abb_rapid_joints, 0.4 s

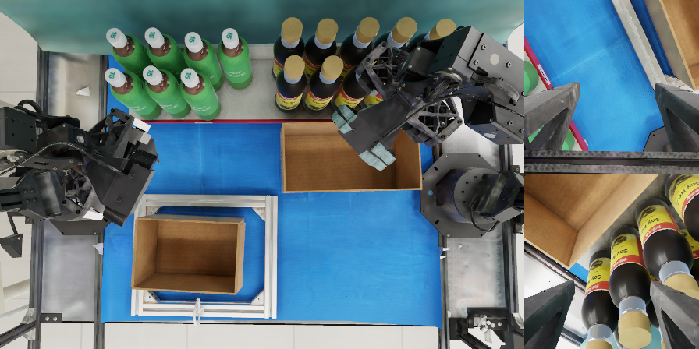R joints -26 -6 -8 0 104 -69, 141 -188 336, 0 -1 -100, 73 68 0, 54. L joints 17 -27 13 -14 89 43, 32 204 336, -15 -31 -94, -90 45 0, 53. Camera 3 2 870, 6 2 -100, 0 -100 -2
T_ROB_R: MoveAbsJ [-26.2,-6.3,-7.7,-0.1,104.5,-69.2], vmax, fine, tool0;
T_ROB_R: g_MoveTo 54.2;
T_ROB_L: MoveAbsJ [17.4,-26.9,12.9,-14.1,88.8,42.6], vmax, fine, tool0;
T_ROB_L: g_MoveTo 53.2;

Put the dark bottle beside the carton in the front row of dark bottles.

T_ROB_R: MoveAbsJ [-14.8,-12.4,-1.5,0.3,104.2,-58.2], vmax, fine, tool0;
T_ROB_L: g_MoveTo 53.9;
